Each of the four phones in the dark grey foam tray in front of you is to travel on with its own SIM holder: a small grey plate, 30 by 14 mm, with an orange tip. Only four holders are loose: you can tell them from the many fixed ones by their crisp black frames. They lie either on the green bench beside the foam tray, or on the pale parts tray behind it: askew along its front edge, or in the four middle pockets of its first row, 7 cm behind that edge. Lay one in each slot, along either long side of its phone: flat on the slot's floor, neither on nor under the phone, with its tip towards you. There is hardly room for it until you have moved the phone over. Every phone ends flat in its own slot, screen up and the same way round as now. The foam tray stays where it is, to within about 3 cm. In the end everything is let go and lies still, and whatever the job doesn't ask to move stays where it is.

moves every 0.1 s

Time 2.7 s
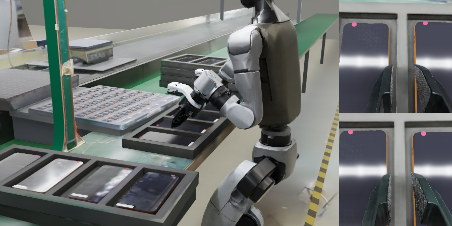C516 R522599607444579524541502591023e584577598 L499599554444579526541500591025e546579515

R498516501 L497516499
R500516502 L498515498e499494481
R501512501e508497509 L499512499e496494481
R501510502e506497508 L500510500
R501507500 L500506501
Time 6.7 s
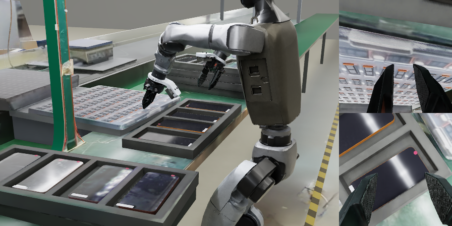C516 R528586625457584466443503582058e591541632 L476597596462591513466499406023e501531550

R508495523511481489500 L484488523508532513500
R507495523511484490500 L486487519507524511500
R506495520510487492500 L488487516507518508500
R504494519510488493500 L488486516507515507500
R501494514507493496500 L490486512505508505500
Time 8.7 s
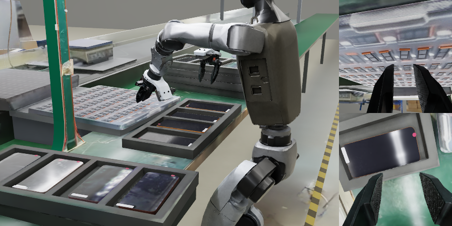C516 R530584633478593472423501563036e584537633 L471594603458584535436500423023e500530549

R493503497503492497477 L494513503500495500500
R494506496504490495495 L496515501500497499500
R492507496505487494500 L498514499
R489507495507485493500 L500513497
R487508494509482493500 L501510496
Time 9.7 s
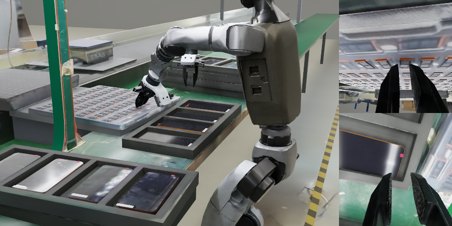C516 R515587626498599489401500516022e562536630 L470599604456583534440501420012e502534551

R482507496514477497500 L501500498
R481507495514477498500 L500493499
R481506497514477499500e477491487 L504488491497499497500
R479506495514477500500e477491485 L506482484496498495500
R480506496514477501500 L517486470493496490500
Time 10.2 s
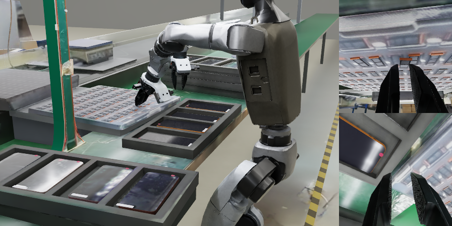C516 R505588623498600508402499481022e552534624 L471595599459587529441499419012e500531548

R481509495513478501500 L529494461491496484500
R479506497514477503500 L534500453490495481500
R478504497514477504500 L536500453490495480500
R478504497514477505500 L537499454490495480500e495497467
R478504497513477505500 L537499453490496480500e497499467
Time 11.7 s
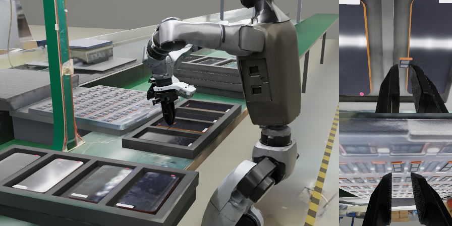C516 R479594614452585523454498411022e541535612 L499596549517598492459500409013e498526517

R495500502504495502500 L501498503
R497499503504497501500 L501498503
R499499504503499500500 L500499502
R499499503503499500500
R499499503
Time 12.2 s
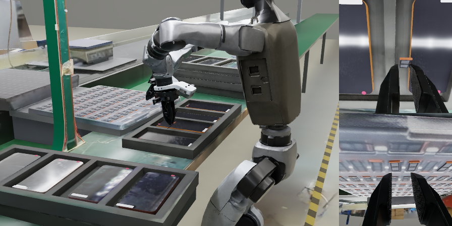C516 R478594614450584522457498410022e541535612 L499596550517598493459500409013e498526517

R499499504503500500500
R499499503
hold
hold
hold
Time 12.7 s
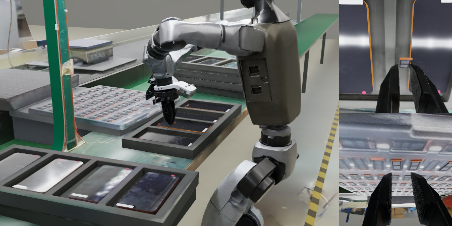C516 R478594614450583523458500409022e541535612 L499596550517598493459501409013e498526517

hold
R498504504500498500500 L501505500
R496509507500496500500 L501510499
R496513507500496500500 L500513500
R498515506 L499514500
R502514505 L498512501
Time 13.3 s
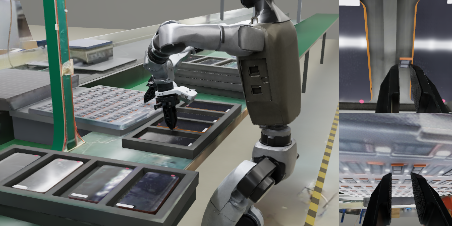C516 R476598615448583521462499408022e540537609 L500600549518598493459501409013e498528518

R504513502 L498510500
R504509502 L498506500
R503506501 L498503500
R504506500500500498486 L498501500499501501506
R504506500500500498486 L499501500499501500506
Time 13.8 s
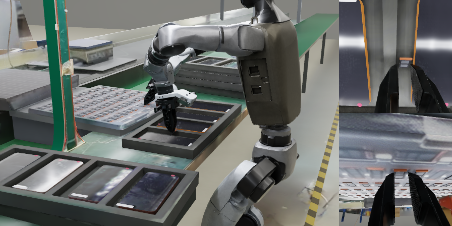C516 R476599616447582521461499408014e540539608 L500602550517598493459501409015e498529519

R505505501500500498493
R505505501 L499500499
R503499500 L500494499
R501493501 L500487499
R509487499499500495504 L495482508502500504509
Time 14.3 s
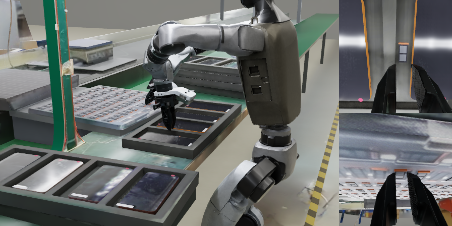C516 R477599617449583522462501408013e540538610 L498599550516598493459500409020e498528519

R515482498497501493500 L490481517503501507509
R532486492492501487500 L478487535507502514505
R545493486489501482500 L469492550510502519500
R554498482487500478500 L462496557512502524500
R555497481487500478500 L458495559513502525500e497513526
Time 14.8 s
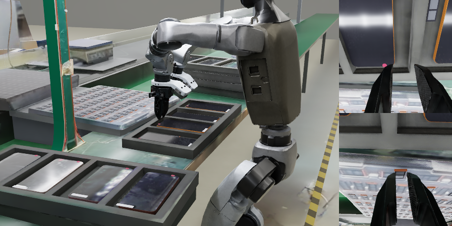C516 R497596617474595516459504409013e546532619 L489596567494600503454500411026e497527527

R556496482486501478500 L457493560514502525500e498515527
R556496481486501478500 L456492559514501525500
R554498481486500478500 L455490558514501526500
R553498483487500479500 L457491555514501524500
R542499488489501483500e513505510 L466492543511501519500
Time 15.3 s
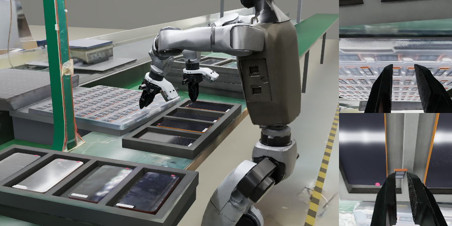C516 R522596613508600500458504409013e552530624 L474595592462590523449501414026e497533540

R532498490491501488500e511506508 L472493531508500515500
R513497491494501495500 L481495514504499509500
R501494492496500500500 L488496506502499505500
R496496493497500501500 L493496501501499503500
R495496494497500502500 L496497501
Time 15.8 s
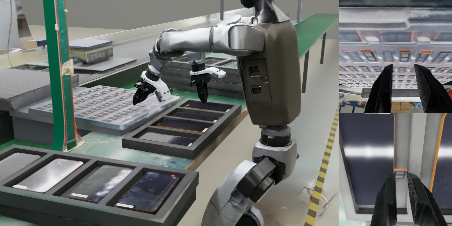C516 R529597612518598496459504409013e554532626 L469594597454585527450500413026e499535544

R495496494498501502500 L497497501
R495496495498501502500 L498497501
R496497497 L498498501
R497498498 L498498501
R498499499 L499498501
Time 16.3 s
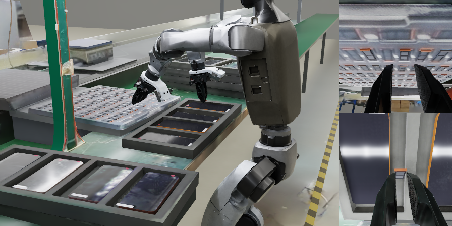C516 R528596610517598494458502409012e554532626 L468594598453584527450500413026e499535544

R499499499
hold
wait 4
R500505502 L497505500500499500500
R501510505500498500500 L494510499500497500500
R501515505 L493514499500497500500
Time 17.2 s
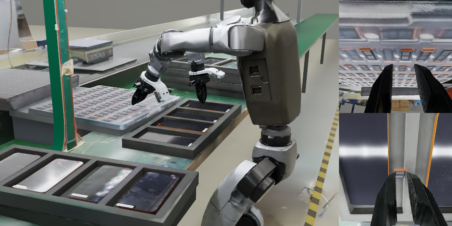C516 R527597611516598493459501409012e554533626 L468595598452584527451500413026e499536545

R501515505 L494516498
R501512503 L497514498
R501510503 L499512496
R501506502 L500509497
R501504502 L501507497
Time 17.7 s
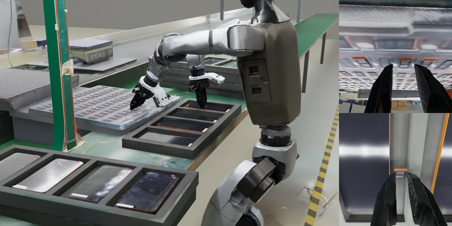C516 R527601611516598494460501409012e553535625 L466599598451583527452500412026e500538547

R501502502500500500514 L502507497499500499483
R501502502500500500506 L503507497499500498483
R502502501 L503507497499500498490
R502502502 L503506497
R501495502 L501500498
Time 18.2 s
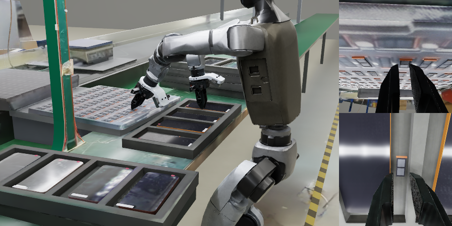C516 R527602611516599494459501409018e554535625 L466599599451583527452501412012e500538546

R501488502 L500494498
R492482499502500504507 L507490491497500495505
R483481496503500507507 L512486484496499492500
R463487495506500516505 L524488476494499485500
R448492495509501522500 L533492471492499481500
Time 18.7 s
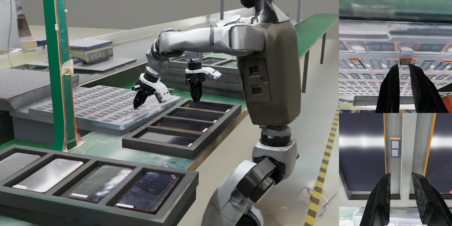C516 R520596611505600499459501409025e553532625 L470596590461590519454499411012e498534541

R438496497512501527500 L541497465490499477500
R434495498513501529500 L544498463490499475500
R434494500513501530500e486513486 L544498462490499475500
R433493500513501530500e485515483 L544498462490499475500e498503476
R434492502513502530500 L543499464491499476500e500506478
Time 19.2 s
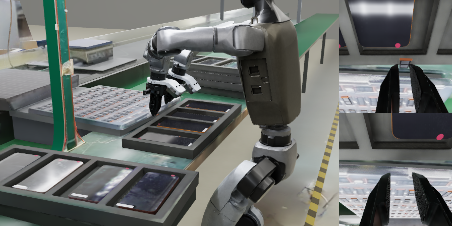C516 R493596608465592516459500409025e546536619 L487597571494600501458498409012e496532531

R437491503513502528500 L540498466492499477500
R451493503510502522500 L531496475494499482500
R465495508509502516500 L527498480495500485500
R482497507506501509500 L516499488497500491500
R492498506504501504500 L508499494499500495500
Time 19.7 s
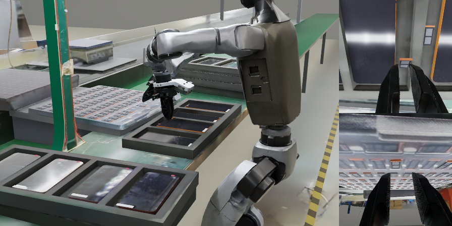C516 R475594608443578525458498409025e541540611 L498596562515599493458500409012e496533525

R498500504503500501500 L504499499
R499500503 L502499499
R499500502 L502499499
hold
hold
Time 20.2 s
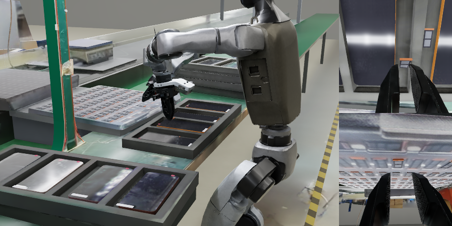C516 R475594609442577527457500410025e541540610 L498596561517598493458500409013e496533525

hold
hold
hold
R497504502 L498504501
R495508504500498500500 L496509501
R495512506 L495513501
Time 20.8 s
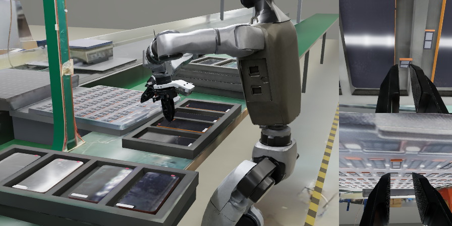C516 R474595609441577526459500409025e540541609 L498598561518598492459500409013e496534525

R497514507 L496514501
R501514504 L497511501
R504513503 L498509500
R504509502 L499505500
R503505500 L499503500
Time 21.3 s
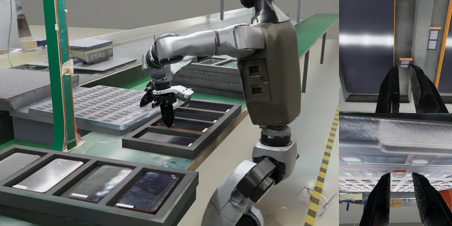C516 R473599610441576526459500409026e540543607 L498602561518598493459501409013e497536526

R503505499500500499482 L499501501500501501514
R503505500500500499482 L499501501500501500506
R503505501500501499491
R503505500
R502499501 L500494500
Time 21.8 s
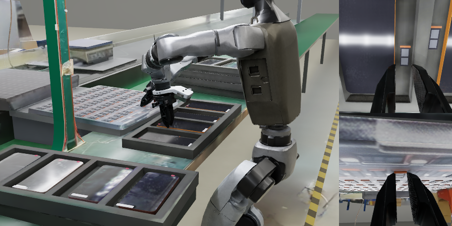C516 R473599610440576526459499409013e540543608 L497602561518598493458501409019e497536526

R500492501 L500488499
R510487500498500494505 L500483497500498500500
R518482498495500491500 L500482495500496500500
R537487490490500484500 L500481493500493501500
R551494483487500478500 L501481491500491501500
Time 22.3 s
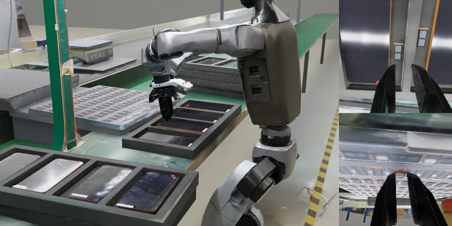C516 R483596612454585525457504410013e543538614 L497595559517598493464500407019e497532522

R560498479484499474500 L501480486501487501540
R563499481484500473500 L500480482501484501540
R562499480483500473500 L500481484501485501540
R560498479483500474500 L501483488502487500529
R547497483486500480500 L501485489501489500516
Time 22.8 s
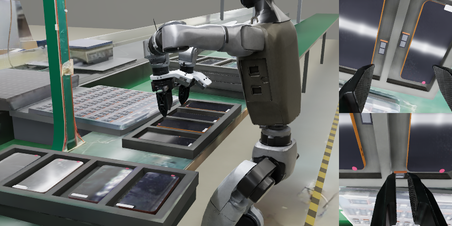C516 R511597608494600507457504410013e550536622 L496587551516599497485500401077e500526512

R535496487489500485500 L500487489501489501506
R518497491493500492500 L500491495501494501500
R507497494496500497500 L500496499
R501498496 L500498502
R499498497 L500498501
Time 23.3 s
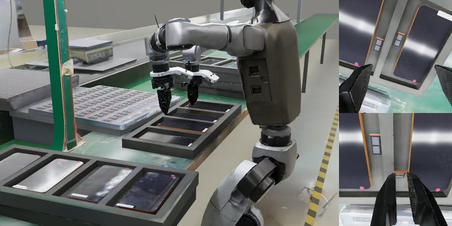C516 R518596605504600501458502409013e552536624 L496585548515599499492500400080e502525508

R499498497 L500498501
R499498498 L500498501
R499498498
R498498498
R498498498
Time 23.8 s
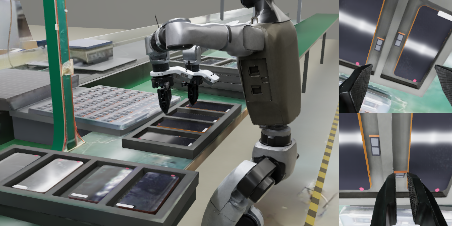C516 R518596605504600500458502409013e552536624 L496585549515599499492500400080e502525508

R498498499
R498499499
hold
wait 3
R499505501
R499511501500498500500
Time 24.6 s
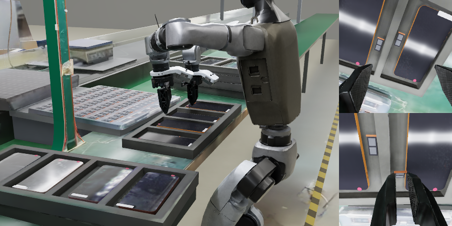C516 R518597604503600499458500409013e552536624 L496585549515599499492500400080e502525508

R500515502
R501515503
R502513503
R502511503
R503508503
